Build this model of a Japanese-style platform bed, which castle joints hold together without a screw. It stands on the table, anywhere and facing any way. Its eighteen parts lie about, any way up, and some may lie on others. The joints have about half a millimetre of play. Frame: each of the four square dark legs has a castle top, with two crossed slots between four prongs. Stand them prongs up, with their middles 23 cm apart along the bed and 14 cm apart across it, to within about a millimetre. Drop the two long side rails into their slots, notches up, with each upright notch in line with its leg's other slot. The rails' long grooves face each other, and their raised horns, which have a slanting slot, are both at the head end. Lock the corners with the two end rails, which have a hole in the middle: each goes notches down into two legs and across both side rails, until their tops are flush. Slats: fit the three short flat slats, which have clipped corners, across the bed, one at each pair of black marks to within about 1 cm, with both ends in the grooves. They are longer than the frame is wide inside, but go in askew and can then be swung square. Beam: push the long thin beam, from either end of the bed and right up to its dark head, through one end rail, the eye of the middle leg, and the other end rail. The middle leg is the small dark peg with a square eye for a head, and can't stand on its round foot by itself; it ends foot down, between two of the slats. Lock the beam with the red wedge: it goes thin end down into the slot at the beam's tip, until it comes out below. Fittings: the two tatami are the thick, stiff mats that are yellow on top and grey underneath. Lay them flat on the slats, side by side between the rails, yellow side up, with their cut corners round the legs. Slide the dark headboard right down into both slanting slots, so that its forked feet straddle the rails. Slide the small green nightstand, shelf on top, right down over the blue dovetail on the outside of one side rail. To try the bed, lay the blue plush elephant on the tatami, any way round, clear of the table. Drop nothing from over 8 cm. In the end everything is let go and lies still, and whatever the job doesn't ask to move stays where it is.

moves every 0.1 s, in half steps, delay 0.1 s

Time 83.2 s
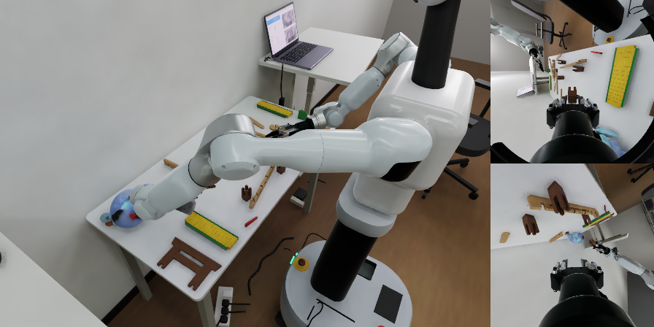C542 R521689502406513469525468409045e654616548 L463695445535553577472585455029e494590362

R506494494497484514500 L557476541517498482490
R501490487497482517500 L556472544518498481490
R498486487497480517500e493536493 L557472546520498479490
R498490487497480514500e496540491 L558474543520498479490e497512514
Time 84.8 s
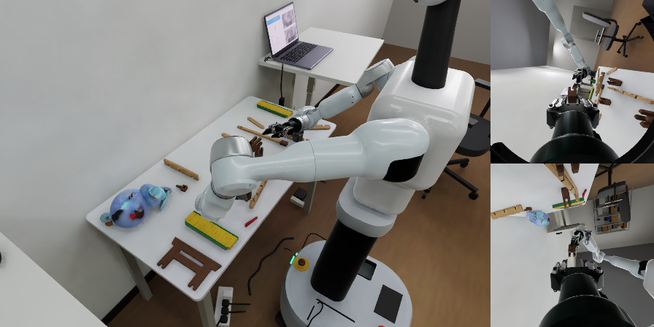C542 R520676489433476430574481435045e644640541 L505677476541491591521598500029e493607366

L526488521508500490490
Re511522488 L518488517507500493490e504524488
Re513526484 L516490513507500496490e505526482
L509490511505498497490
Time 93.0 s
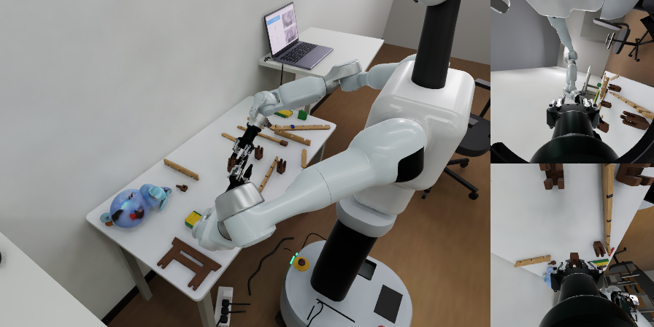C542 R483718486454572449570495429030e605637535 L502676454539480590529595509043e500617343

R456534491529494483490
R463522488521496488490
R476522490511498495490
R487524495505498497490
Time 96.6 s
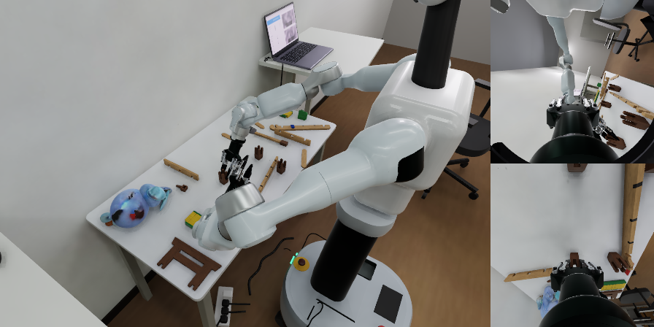C542 R474733486467588465572500431030e583635522 L502676454539480590529595509043e500618343

hold
hold
R500500500500500500514
R500500500500500500513
R500500500500500500511
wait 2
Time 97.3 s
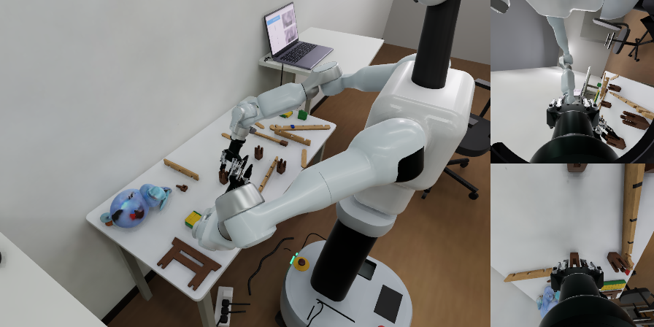C542 R474733486467588465572500431041e583634522 L502676454539480590529595509043e500618343

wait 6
R507466507
R514430514
R522400522
R528392527503498501500
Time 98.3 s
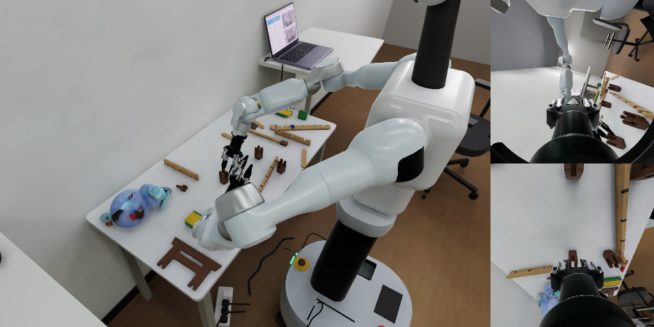C542 R477726486468588466572499431041e585631526 L502676454539480590529595509043e500618343

R549434513513490494487
R563474501522484490487e504434524
R554500490518486491490e495446513
R552502494518486491500
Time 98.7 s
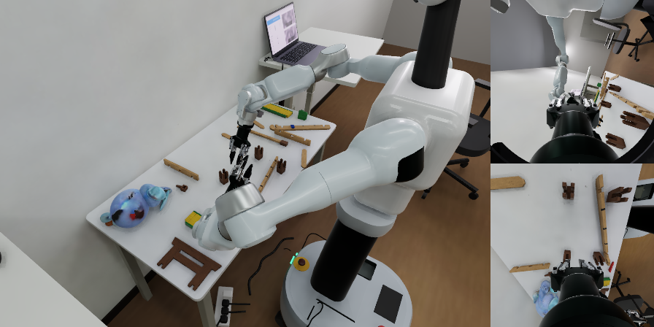C542 R487716487474592472577501436030e589621532 L502676454539480590529595509043e500618343

R559504494521486488500
R556506486517486489500
R555506485517484489500e482450495
R565510485520482487500e469428487
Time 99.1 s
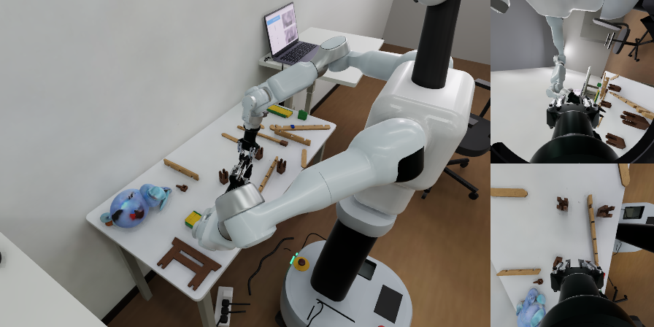C542 R498718486484597482582503443028e587613533 L502676454539480590529595509043e500618343

R554504488519484489500
R548502489519484489500
R551504490517486489500
R548504489518486491500
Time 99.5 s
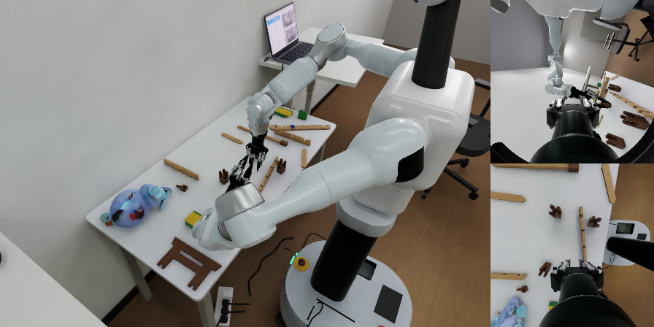C542 R510720484494600492588501452028e582602530 L502676454539480590529595509043e500618343

R532502493513490494500e468446466
R520508494509492496500
R512514497508494497500
R516518494505496497500
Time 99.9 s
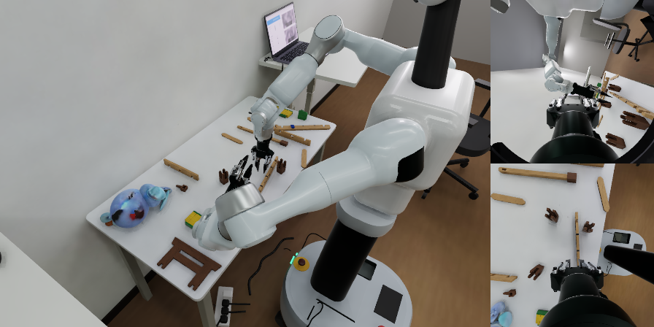C542 R515721483498600500590502457028e576593525 L502676454539480590529595509043e500618343

R514518493502496496500e481484479
R513516494e483482478
R507510500504496499500
R507510500
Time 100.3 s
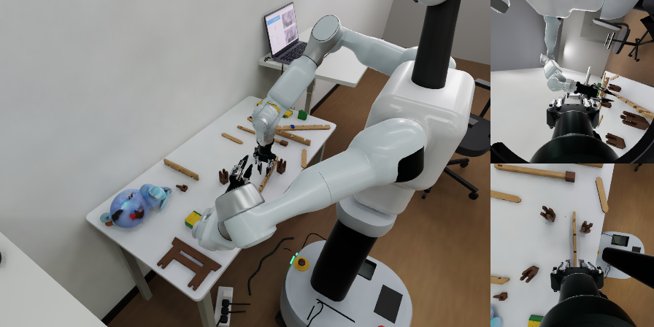C542 R518725482501600502591500459028e573592521 L502676454539480590529595509043e500618343

R511512495503498498500
R509510496e485488481
R504504495e489486483
R498498504
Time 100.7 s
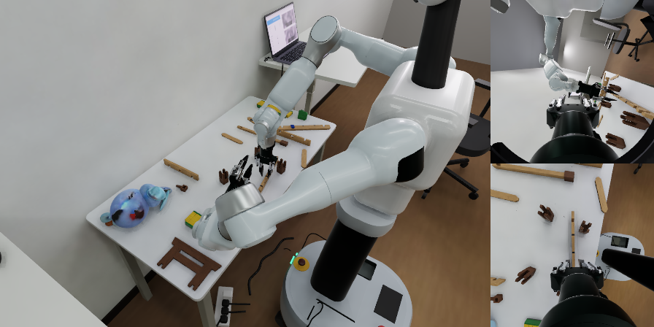C542 R520727481502600504592500460028e571591519 L502676454539480590529595509043e500618343

hold
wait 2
R498516501
R499530503
R504532499
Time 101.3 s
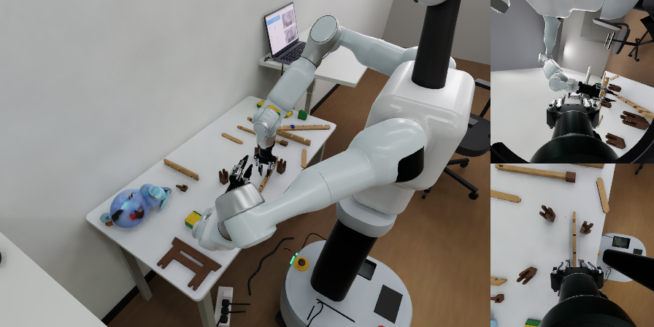C542 R519728482501600504592501460028e571591518 L502676454539480590529595509043e500618343

R505528497
R502522496e489506488
R502520499e489504488
R503516501
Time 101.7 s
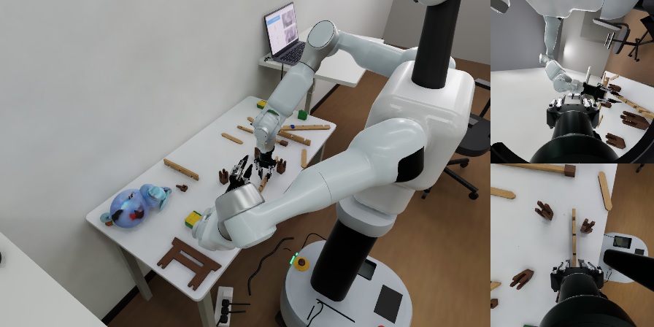C542 R519733482501600504592501460028e569594517 L502676454539480590529595509043e500618343

R500510500
R503514498
R501516497
R503516498
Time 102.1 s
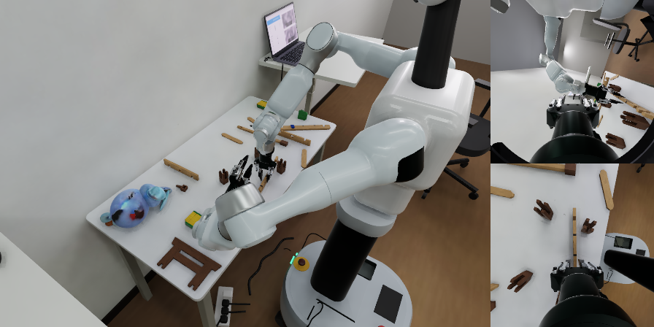C542 R519735482501600504592501460028e569595516 L502676454539480590529595509043e500618343

R503510498
R502504499
R501502497500498500472
R501502497500498500472
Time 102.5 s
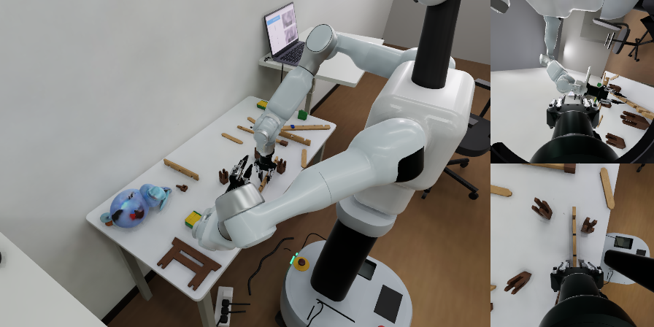C542 R519737482501600504592501460023e568596516 L502676454539480590529595509043e500618343

R502500499499500498482
R502500499499500498491
R500500500500500500491
R502500499500500500491
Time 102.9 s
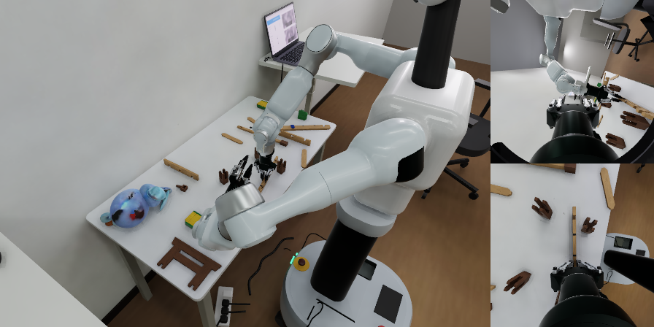C542 R520737482502600504592500460010e568596515 L502676454539480590529595509043e500618343

R502500499
hold
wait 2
R502472499 L492502488489498509500
R500444500 L483504475478498522500
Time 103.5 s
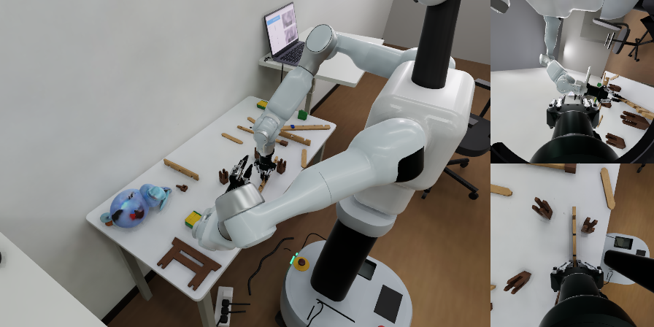C542 R519737482501600504592500460010e568596515 L502676454539480590529595509043e500618343

R491424501 L478494471478498524500
R491418504 L485490478483500521500
R492424503 L492492484485500517500
R493424507496500512491 L491494482483500518500
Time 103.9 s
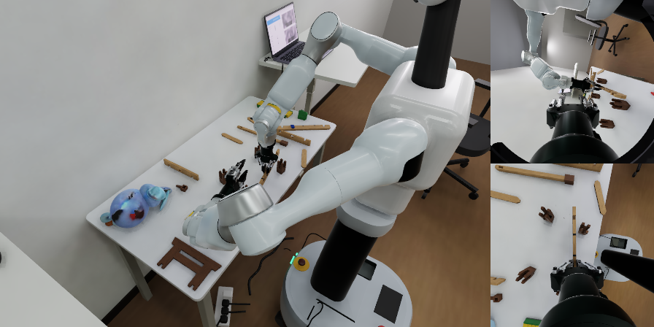C542 R521725482503600504592499461010e570587517 L499678449539500592514599494043e503608334

R496422508492500520491e554428534 L489494481483500518500e514452474
R502424511490502521491e561428536 L489492483485500517500e513454479
R502426521491502526491 L487496480480500521500
R505428518488502529491 L482496473476498526500
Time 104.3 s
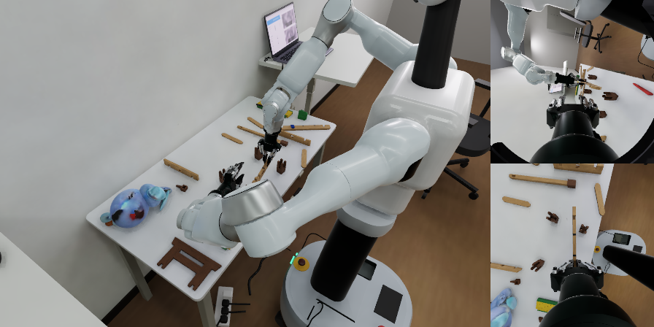C542 R520710482490599498592509461010e580574523 L496678444538520590499598479043e507599327

R504454514488522518491e561470536 L488488486487498516500
R500480507489542505491e525486512 L500486500
R496496508489558498491 L507496503e490484514
R499498503486568497491 Le488480518
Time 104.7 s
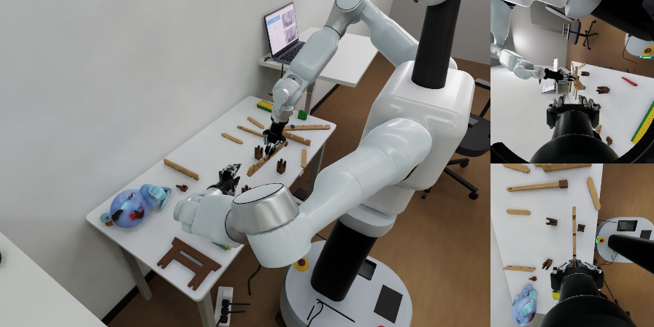C542 R521702484480598494580513442010e590570529 L493677442534531589490595471043e511596322

R497500499483580497491e512524518 L504500502
R499502498481584496491e504508507
R497500502482586495491
R497498507484586494491
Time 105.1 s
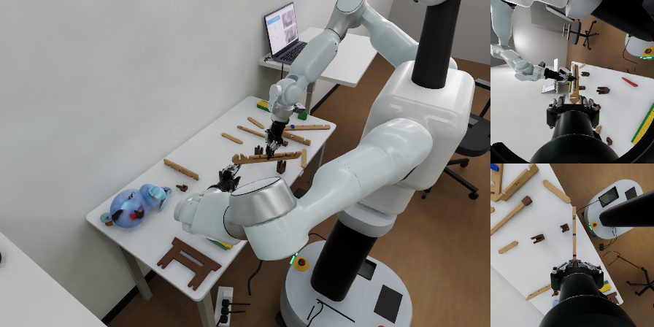C542 R521703484479598494535502406010e592574533 L494677442534531589491595471043e510593323

R498498504482586495491 Le487478521
R498498504482584495491 Le487476523
R499500503482584495491
R499500503482586495491
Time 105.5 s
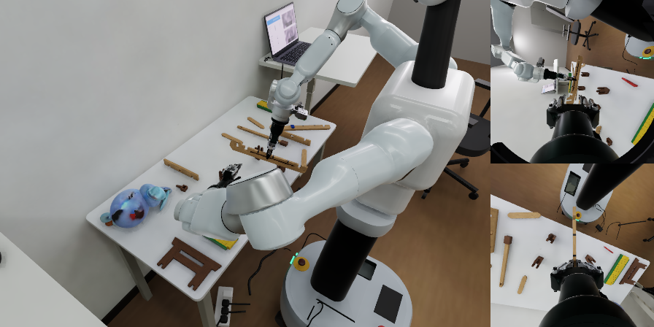C542 R521702484480598494473489404010e594576534 L494677442535531589490595471043e508591326

R501500502481586493491
R502500499481584493491 Le488478522
R500500500481584493491e522550526 Le486474526
R502500499481584493491e526558528
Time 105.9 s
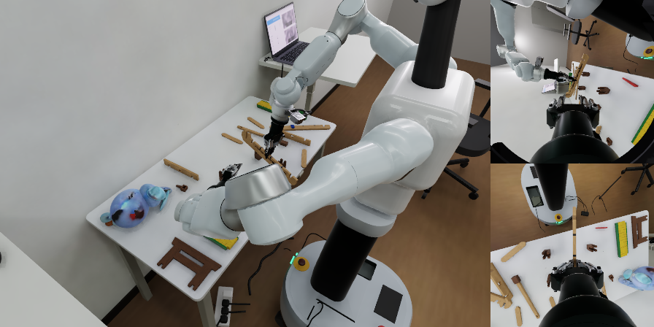C542 R521702485480598495422481441010e596582537 L494677442534530589491595471043e508589327

R503502498479586495491
R503504498479586495491
R502502496479586495491 Le488478525
R502502496479584495491 Le487474531
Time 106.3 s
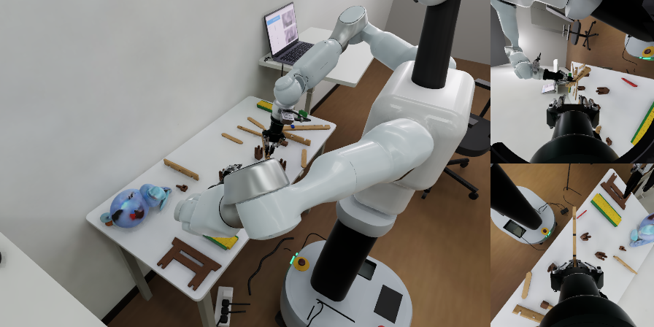C542 R522702485480598495402480502010e600590541 L494677442534530589491595471043e507588329

R503502493481578496491
R500498514488582493491e449360442
R496492522492578496491e461392449
R497494524494572494491e474428462 Le489480527
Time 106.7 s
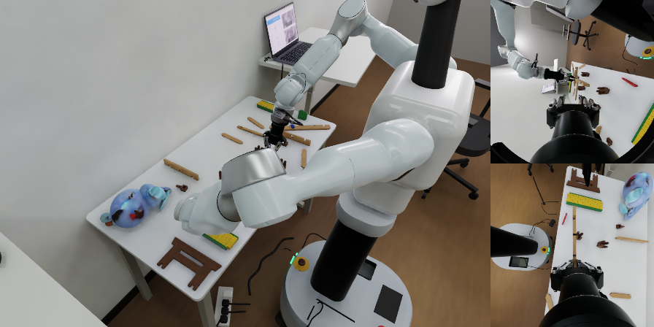C542 R523703481480598489411487544010e597583538 L494677442535531589490595471043e506585331

R503508522501542487491e465456463 Le486476533
R504522514505510482491
R501538509506500484491
R502544506504500488491e447494456
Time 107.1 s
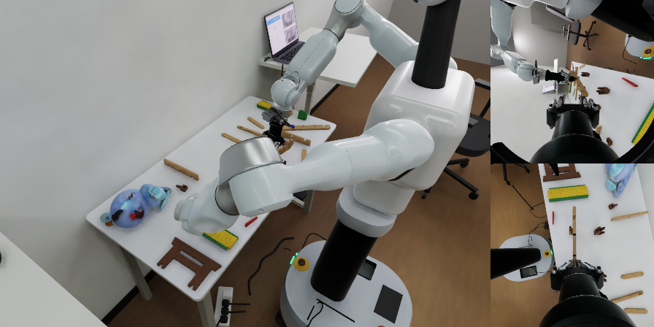C542 R523706484487599494428495569010e590573530 L494677442535531589490595471043e504583335

R507544503502500489491e450490454 Le490482528
R501526509504498492491 Le488480532
R496520505504498495491
R497520502e472492468
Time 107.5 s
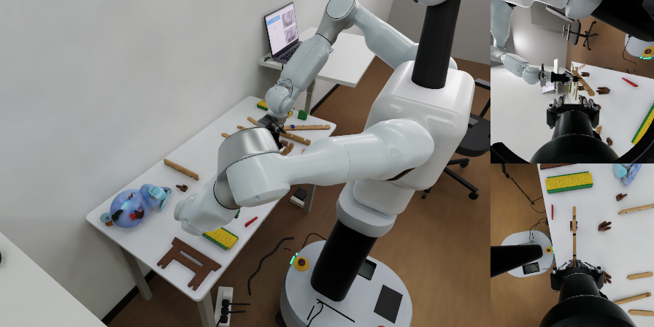C542 R524713485493600496428498569010e582573524 L494677442535531589490595471043e503581338

R501520502499500496491e472488466
R502516506 Le491486526
R496512505 Le491484530
R499516503501500497491
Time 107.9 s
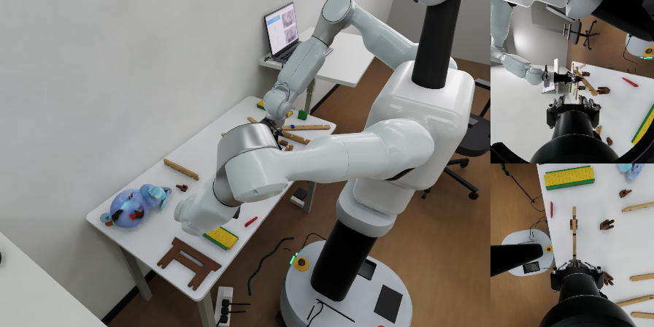C542 R524716485496600495428500569010e578572520 L494677442534530589491595471043e503580339

R499516503e482502481
R498512501e484498480
R499504503 Le495492521
R497498502 Le493492519
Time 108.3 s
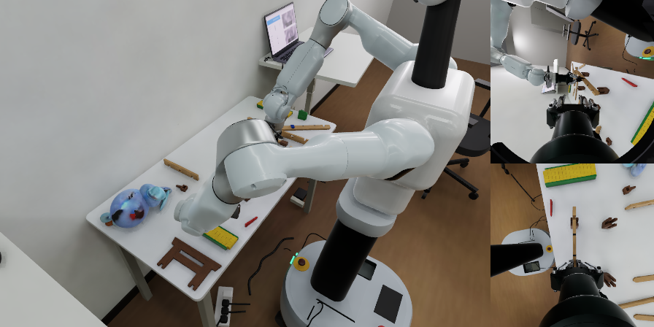C542 R525719485497600495428501569010e576573518 L494677442534531589491595471043e502579341

R497498502
hold
hold
hold
hold
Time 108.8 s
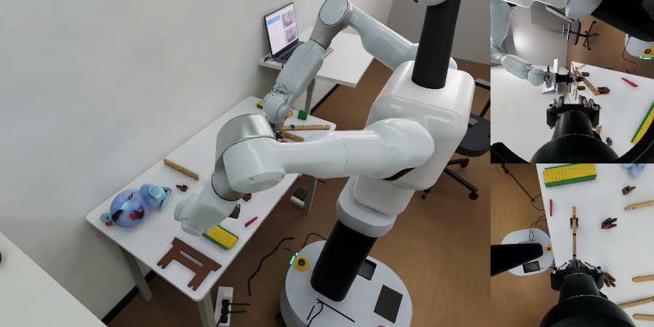C542 R525719485497600496428501569010e576572517 L494678442534531589491595471043e502578343

hold
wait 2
R500500500502500499491
R500502500
R500504500
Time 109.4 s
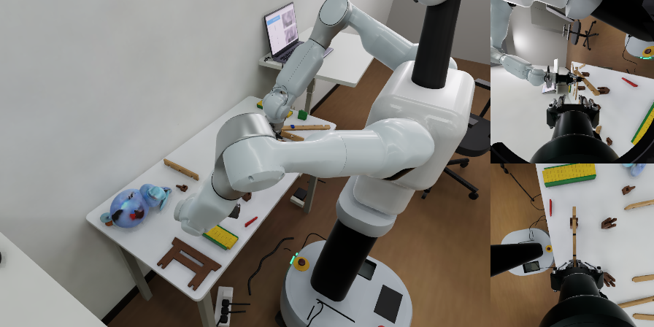C542 R524719485497600496428501569010e575572517 L494677442534531589491595471043e502578343

R500506500
R500508500
R500510500
R501510502
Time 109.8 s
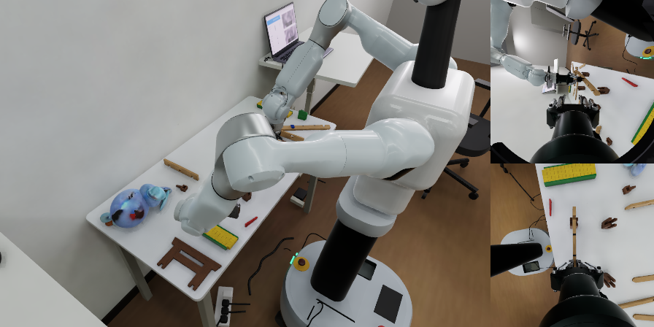C542 R524720485497600496428501569010e575573517 L494677442534531589491595471043e502578343

R501510502
R501510502
R500512500
R500514500
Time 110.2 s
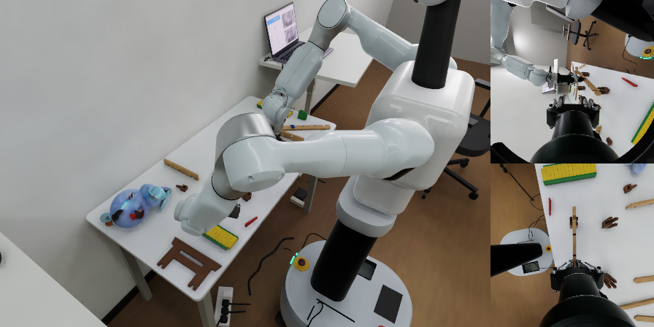C542 R524721485497600496428501569010e575574517 L494677442534531589491595471043e502578343

R500516500
R501516502
R501516502
R501516502
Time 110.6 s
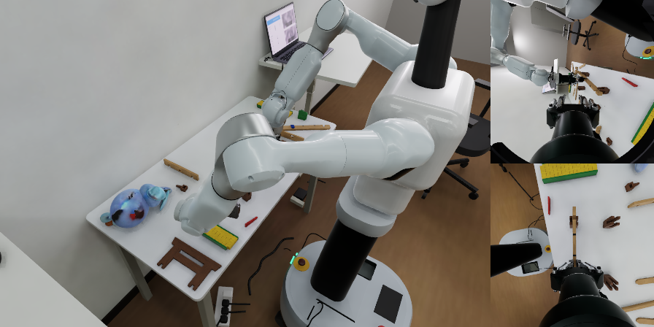C542 R524724485497600496428501569010e574576517 L494677442534531589491595471043e502578343

R502516499
R502516499
R500516500
R501516502
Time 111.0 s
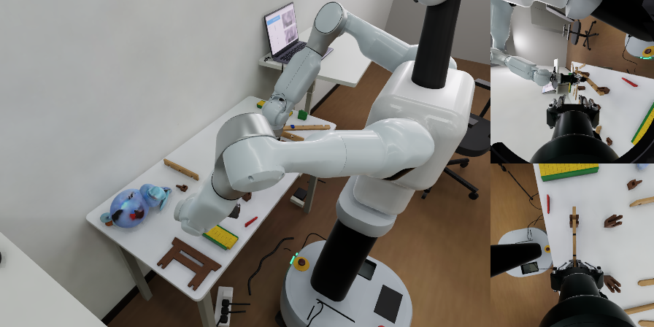C542 R524726485497600496428501569010e573578517 L494677442534531589491595471043e502578343

R501510502
R500504500
R500502500
hold
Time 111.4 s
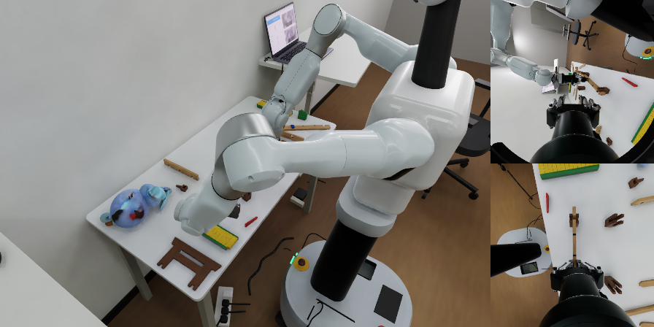C542 R524728485497600496428501569010e572579517 L494677442534531589491595471043e502578343

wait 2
R500504500
R500506500
R501508502
R501506502
hold
R500502500502500499514
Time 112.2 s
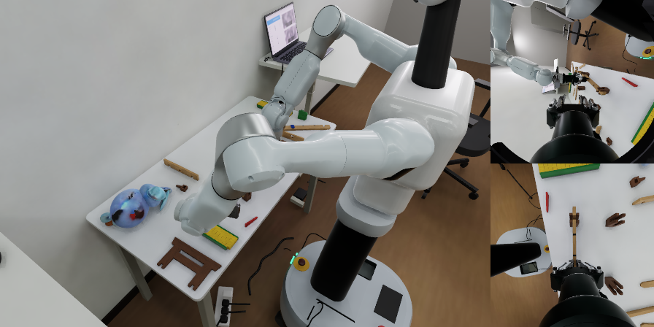C542 R524729485497600496428501569010e572580517 L494677442534531589491595471043e502578343

R500502500502500499513
R500502500500500500511
hold
hold
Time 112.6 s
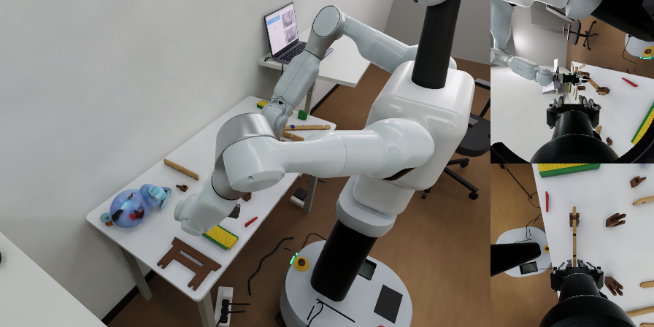C542 R524729485497600497428500569021e572580516 L494677442534531589491595471043e502577343

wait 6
R502470499 L498504508489498498500
R503440501 L500508517476494497500
R494440502 L504502517479498497500
R500446522500504500500 L507500514481498496500
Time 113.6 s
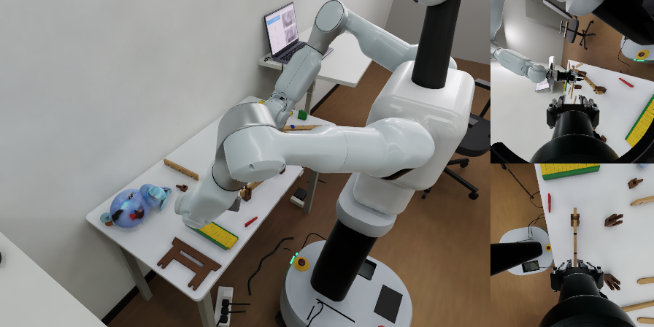C542 R525723486498600497428501569021e574576517 L493679444532539586493592461043e502573346

R515450540502510496500 L503508515476494497500
R513454544503510498500 L506504516479496497500e506456542
R517470551502510499530 L506504513479498497500e506458544
R525484563502512496530 L503508512476496497500
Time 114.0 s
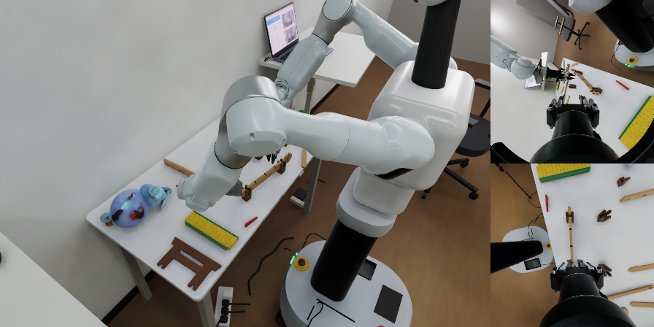C542 R528715492500600498431501573026e579568519 L493680447530551581496585448043e503565353

R529490572502516496522e523478509 L504506517477496498500
R526488571502516496506e519476504 L506506516477498498500
R526488574504514495500 L506506513476498497500
R523488574504514495500 L504506514476496497500e511474534
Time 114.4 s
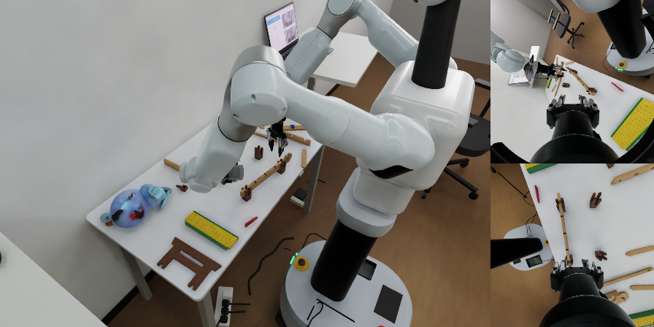C542 R534713505504600499439503579051e583565521 L493681450528563572500575434043e505557363

R526494574504514495500 L503508515477496498500e510478529
R526498574503516498500 L505504518479496497500
R526502571503516498500e506490498 L505504518479496497500
R526506571502516496500e498492494 L503506515477496498500
